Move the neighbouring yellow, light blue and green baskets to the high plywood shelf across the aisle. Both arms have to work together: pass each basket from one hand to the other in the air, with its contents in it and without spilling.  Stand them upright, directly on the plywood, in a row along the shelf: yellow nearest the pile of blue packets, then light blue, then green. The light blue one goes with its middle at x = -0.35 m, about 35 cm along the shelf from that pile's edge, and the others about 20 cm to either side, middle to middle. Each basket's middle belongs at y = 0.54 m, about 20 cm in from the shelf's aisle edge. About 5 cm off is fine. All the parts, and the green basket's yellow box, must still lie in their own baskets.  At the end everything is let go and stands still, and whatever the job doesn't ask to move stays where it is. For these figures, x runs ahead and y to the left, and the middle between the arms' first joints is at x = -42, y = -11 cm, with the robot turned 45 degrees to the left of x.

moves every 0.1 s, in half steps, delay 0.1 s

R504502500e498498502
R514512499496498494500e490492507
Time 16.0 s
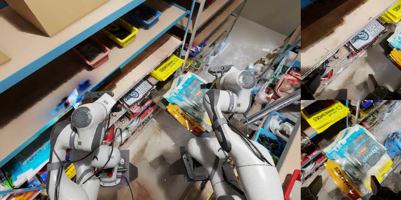C562 R590692375500587549600496507088e580649224 L442692338499587549600497506088e423682197

R530524496491496488500e481484515
R552540493483492479500e467472526
R577556486476488471500e454460540
R597570481468486466500e441450555
R613582470460482462500e436442569
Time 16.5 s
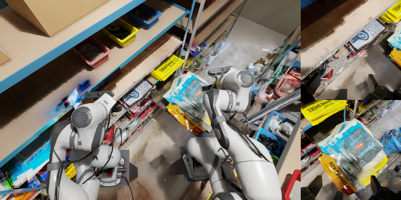C562 R598700373507591541598487512088e576645227 L442692338499587549600497506088e423682197

R624590460452478462500e432434586
R631598445444472463500e437430601
R637602431436468467500e444428615
R640606413429464474500e453428629
R637606397423460482500e467430638
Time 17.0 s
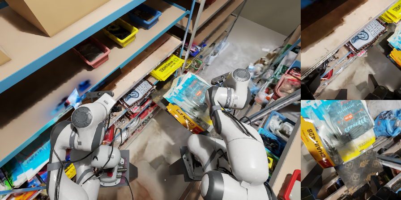C562 R620718362523597512590474534088e566635242 L442692338499587549600497506088e423682197

R632606381419456492500e482434647
R623602367418454504500e500440652
R611598356419452516500e520446653
R598594347419452528500e540454652
R582590342422452538500e560462647
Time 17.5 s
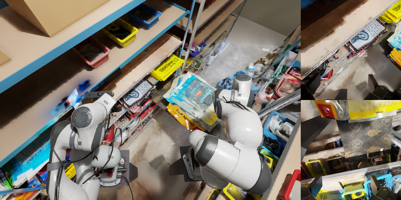C562 R642739335524592470576501565088e565626265 L442692338499587549600497506088e423682197

R566584340426452548500e577470638
R550580341431454558500e595478627
R536574346437456565500e606488613
R522568353446458571500e617496598
R511564361454460576500e622504580
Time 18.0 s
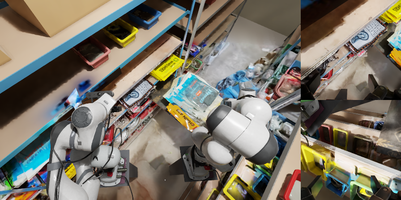C562 R649755302508577437546553571088e577622285 L442692338499587549600497506088e423682197

R501560372462464578500e623510564
R492554382470468578500e621516548
R487550395478472573500e616520534
R483546409484474569500e607524522
R484538419487478565500e597524513
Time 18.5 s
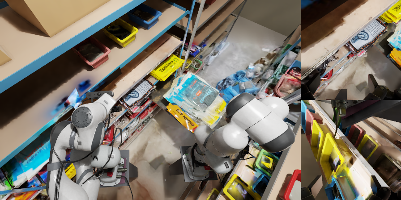C562 R644766279489563423500577563088e595623294 L442692338499587549600497506088e423682197

R486532431491480557500e586524504
R489526446495484548500e574522498
R494520462498488538500e558518495
R499512476499490526500e542514496
R507504488499492516500e526508497
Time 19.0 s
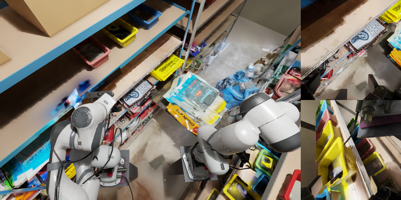C562 R639771268479556420474576560088e607626295 L442692338499587549600497506088e423682197

R512498493499494510500
R514496497498496506500
R514494497
R512496497
R512496495
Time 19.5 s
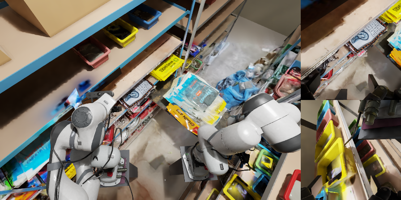C562 R640772268478555419471575559088e609627294 L442692338499587549600497506088e423682197

R510496495
R506498498
hold
hold
hold
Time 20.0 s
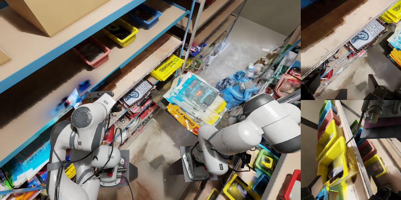C562 R641771268478554419469575559088e610627294 L442692338499587549600497506088e423682197

hold
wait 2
R498504492500498500472
R495506484500496500472
R486516465500490500474
R477526449502484500485
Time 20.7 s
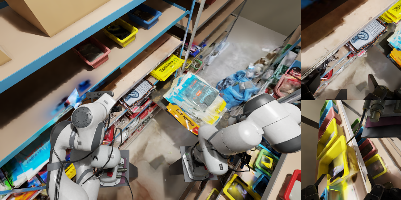C562 R641771266480553418467575557065e610627294 L442692338499587549600497506088e423682197

R467536438502482498495
R460542432504480498500
R461542436504482496500
R461540442506484496500
R465536450506488496500
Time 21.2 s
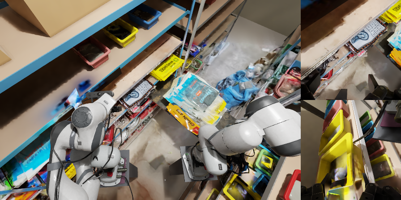C562 R638777253492552415457575550060e612628291 L442692338499587549600497506088e423682197

R470532456506490496500
R472530461506492496500
R472530463508494496500
R470530466508494496500
R470530466506494496500
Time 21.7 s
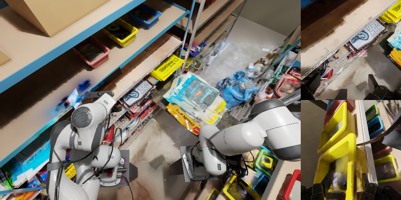C562 R636780245500552415453575546060e614629288 L442692338499587549600497506088e423682197

R471526473506498496500
R473522483506500496500
R478518495508502496500
R480514501508504496500
R482512503508504496500
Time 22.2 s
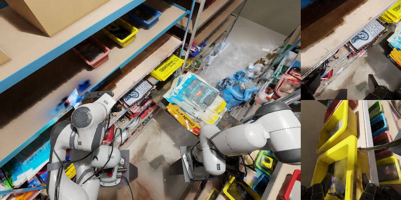C562 R635783240503552415451575544060e617630286 L442692338499587549600497506088e423682197

R482510503506504496500
R482510503506504496500
R480510503506506496500
R482508503506504498460
R490504503504502498460
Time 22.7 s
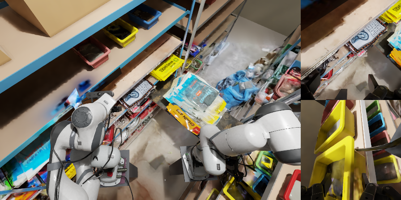C562 R633784241503554416453575546057e617630286 L442692338499587549600497506088e423682197

R496500502502500498460
R500498500500500498460
R502496500500500500463
R504496500500500500473
R502498502500500500480
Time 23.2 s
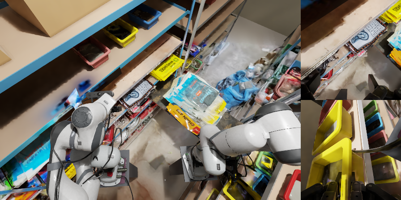C562 R632784241503555416454575547019e616630286 L442692338499587549600497506088e423682197

R502498500500500500481
R502498500500500500481
R502498500
R502498500
R502498500
R502498500
R504490500
R506484500500502500490
R510470499498504502490
R512456497498508502490
R514450495496508500490
R516448493496506500490
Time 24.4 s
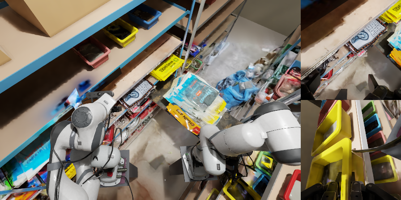C562 R633781241500556417455574550019e612628286 L442692338499587549600497506088e423682197

R510458493
R504468492
R496476492
R494482492
R494484492
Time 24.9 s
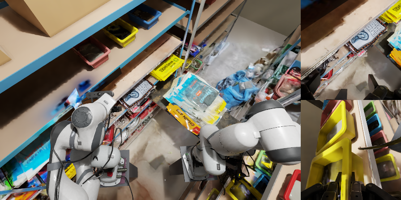C562 R635779241499556417456574551019e607626286 L442692338499587549600497506088e423682197

R496484492
R498484492
R500484492
R500488492
R500492496
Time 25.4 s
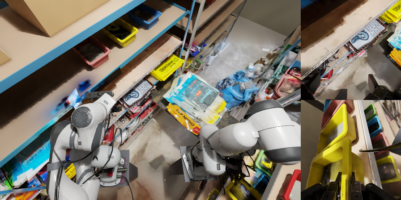C562 R634777241498555417456574550019e606625286 L442692338499587549600497506088e423682197

hold
hold
hold
hold
hold
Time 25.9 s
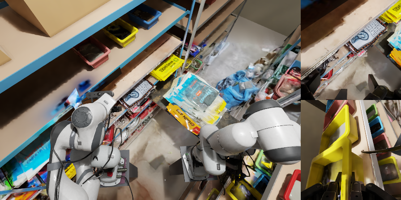C562 R634776240498554416455575549019e603625286 L442692338499587549600497506088e423682197

hold
R510484499500506500490 L510502501500502502500
R518464499500514500490 L520504501500504504500
R536440502500520498490 L542510504500508508472
R554424507500524498490 L564514507503512510472
R556424507500522498490 L571516508503512510474
R565434521502518498490 L583518512503514512483e457456518
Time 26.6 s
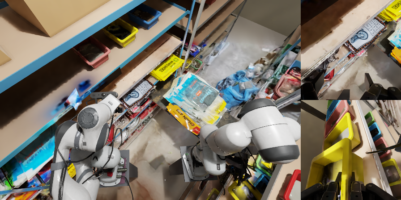C562 R638768241487554417462575554019e598623287 L448693338496587550600503502068e422681198

R570446532502518498490 L593522513503514512493e457442522
R572458540500516498490 L601524513501516512500
R579472552498514500490 L607526512501516512500
R583484560498512500490 L609524512501516514500
R586498566498512502490 L609520510501516514500
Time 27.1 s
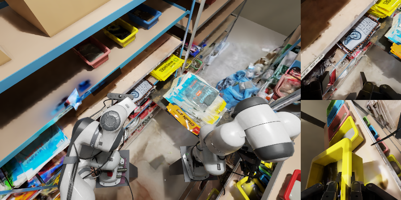C562 R648758247479555419470575559019e596623288 L462698340493585552599513492060e419674200

R588506568498512504490 L609516510501516514500
R590510569498514504490 L611516510499516514500
R590512567498514504490 L609516508499516514500
R584510574496514504490 L605516509499518516500
R576508580496514504490 L599516511499520516500
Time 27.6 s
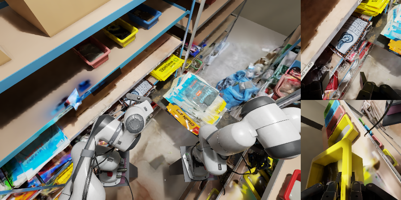C562 R661756260472556422475574562019e606626290 L479701342488583555595525482060e421663205

R566508579496512504490 L587514512499518516500
R547504586496512502490 L571508512501520518500
R529500591496512502490 L557504517503522522500
R517498589494512500490 L545498520503522524500
R505496590494510498490 L539496520503524526500
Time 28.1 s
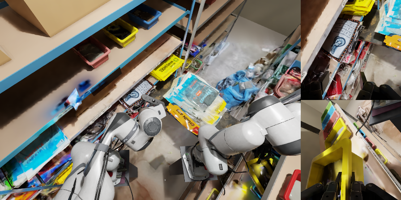C562 R667754275465556425477573565019e614629293 L490704343486581557588536470060e425655210

R497494590494510496490 L537496522503524526500
R491494591494510496490 L535496522505524526500
R489492593492512496490 L535496522505524528500
R489492593492512496490 L535496522505526528500
R489494593492512496490 L535494520503526528500
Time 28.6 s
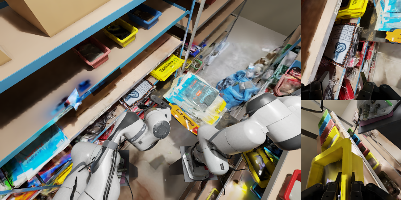C562 R662750294462556427480573566019e615630298 L496704345482576562575552459060e428651213

R489494593492512496490 L537494520503526528500
R489494593492512496490 L537494520503526528500
R489494593494512496490 L537496520503526526500
R489494595494512496490 L537496522503526526500
R489494595492512496490 L537496522505526528500
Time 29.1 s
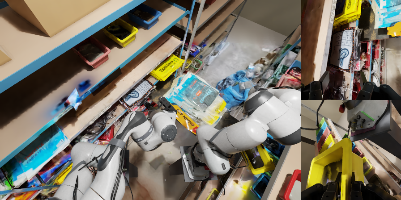C562 R657747309459556428483572567019e616631302 L500704347480572566560562450060e431648216

R489494595492512496490 L537496520505526528500
R485494595492514498490 L537498520505526528500
R481494595492516498490 L537496520503526528500
R479496591492516498490 L537496520503526526500
R470496586492518496490 L537496520503526528500
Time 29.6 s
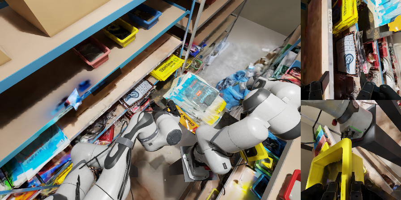C562 R651743326455556431486572568019e617633306 L505704349479567571541572444060e434646218

R462494584492520496490 L537498520503526528500
R458494578492520496490 L537498518503526528500
R452492573492522496490 L537498518503526528500
R446492569490522497490 L539498518503526528500
R441492565490524497490 L539498520503526526500
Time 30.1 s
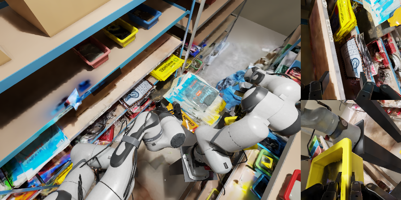C562 R641739340448556436493572569019e617634308 L509705351480562576520579442060e436644220

R437490563490524497490 L539498520503526526500
R435488561492526496490 L537498520503526528500
R435486559492526496490 L537498518503526528500
R435482559492526494490 L539498518503526528500
R433480558492524494490 L539498518503526528500
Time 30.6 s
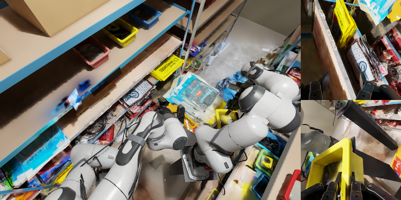C562 R626736353439555444502572569019e614633310 L515705354483556581496582442060e439643222

R433480556492524494490 L539498518503526528500
R429482554492524494490 L539498518503528528500
R429484554492526494490 L539498518503528528500
R429488552492526494490 L537500516503526528500
R429490554492526492490 L535500516503524524500
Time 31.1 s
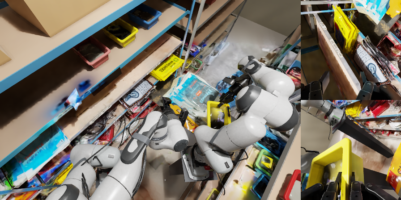C562 R612730364432555451509572568019e610632310 L520705356487552585474581447060e442642223

R429494556492526492490 L535500514503522522500
R429494558494528492490 L533498514503520522500
R429494558494528492490 L529498513503516518500
R431492560494528492490 L525498511503514514500
R431492558492528492490 L520498509501512512500
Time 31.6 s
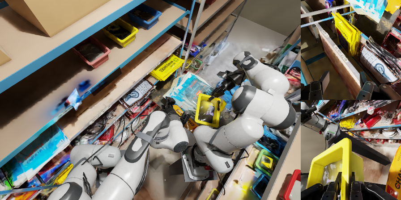C562 R598727373427555459516572567019e606630310 L523706357490549586462578451060e443641224

R431492560492528492490 L516496507500508508500
R431492560492530494490 L514498507500506506500
R431492562494530494490 L514496507500504504500
R431492562494530494490 L514496507
R431490564492530494490 L512498505
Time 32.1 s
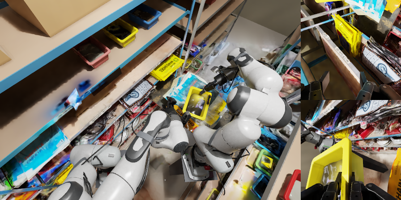C562 R584723384423555468525572565019e600628310 L524705357491549587459577452060e444641225

R433490562492530494490 L508500504
R433488564492530494490 L504500502
R433488566492530494490
R433488566492530496490
R437488563492530496490
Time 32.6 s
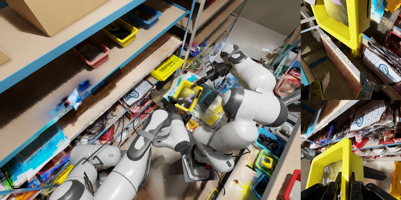C562 R569720395420556478533572561019e595626309 L525705358491549587458577452060e445641226

R445490559492528496490
R457492552492526496490
R466494546492524498490
R476496539492522498490
R482498535492520498490
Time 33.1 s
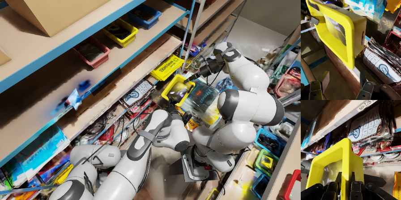C562 R559717402419556485539572558019e591625308 L525705358491549587458577452060e445641226

R488500533492518498490
R490500531492518498490
R490500531492518500490
R490498531492518500490
R490498531492516500490
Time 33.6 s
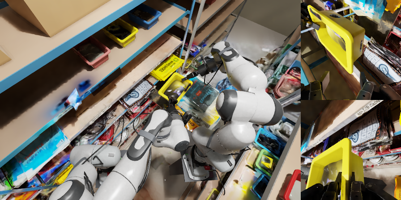C562 R556716405418557488541572556019e590625308 L525705358491549587458577452060e445641226

R493498528492516498490
R497500524494514498490
R501500522494514500490
R503500520492514500490
R505502520492514500490
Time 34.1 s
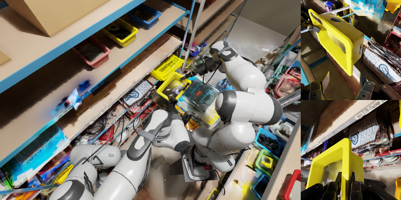C562 R554716406418557489542572556019e589625308 L525705358491549587458577452060e445641226

R505502520492512500490
R505502516494510500490
R505502512496506500490
R502502508
R500500506
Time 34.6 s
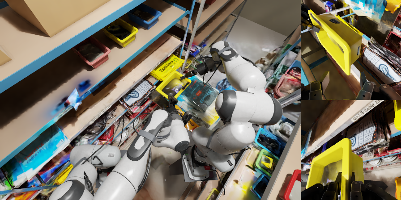C562 R555716408418557491546573552019e589625308 L525705358491549587458577452060e445641226

R500500504
hold
L498506508500502500500
L497510516
R500498504 L496520536500506496500
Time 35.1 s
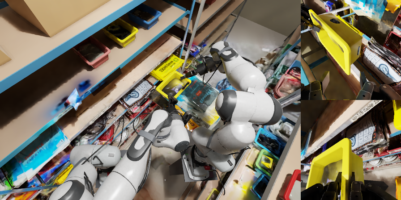C562 R555717408418557491545573551019e589625308 L525705358491549587457577453060e446641226

R500498504 L495530556498510494500
R500496502 L494536568498508494500
L494540568498506494500
L499534550498504494500
L504532540498504494500
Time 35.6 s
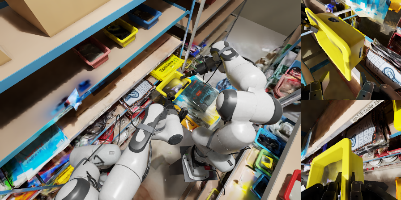C562 R555716408418557492545573551019e590625308 L523710368496549587456577455060e452641228

L508528534498502494500
L508524530
L507522528
L507518526
L509516524
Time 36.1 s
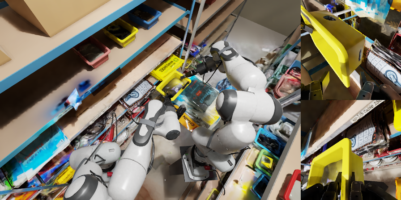C562 R555716408418557492545573551019e590625308 L522713373497549587456578455060e457641231

L511514523
L513510519
L515508519
L515508519
L515506517
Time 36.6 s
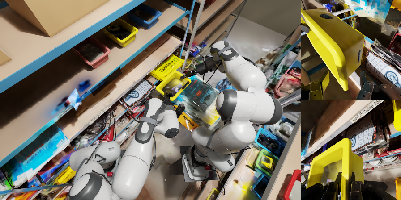C562 R555716408418557492545573551019e590625308 L522715376497549587456577455060e460642232

L515504513
L515502511
L515500509
L514500507
L514500507
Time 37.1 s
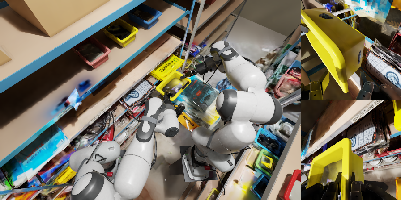C562 R555716408418557491545573551019e590625308 L522716376497549587456578455060e461642233

L512502507498500496460
L508502506498500498460
L506502504498500498460
L502502500498500498460
L500502498498500500461
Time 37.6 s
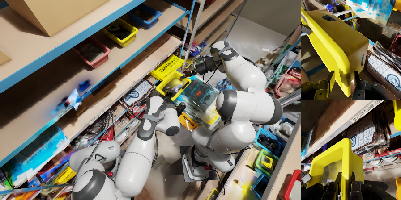C562 R555716408418557491545573551019e590625308 L524716378498550587457578454030e462641235

L500502498500500500470
L500496500502500500479
L500494500502500500480
L500494500502500500480
L500494500
L500494500
L500494500
L500494500
L500494500
L500494500
L500494500
L500494500
L500494500
L500494500
L500494500
L500494500
L500494500
L500494500
R500502498500500500540 L500496500
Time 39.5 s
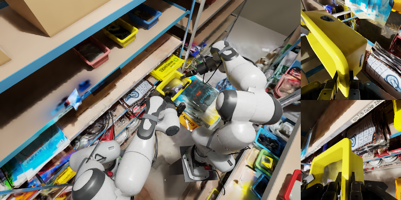C562 R555716408418557491545573552019e590625308 L524716377498550587457578454021e462641235

R500502498500502500540 L500496500
R500502500500502500540 L500496500
R504504506500502500531
R509502510502504498522
R509502512502504498513 L498504500
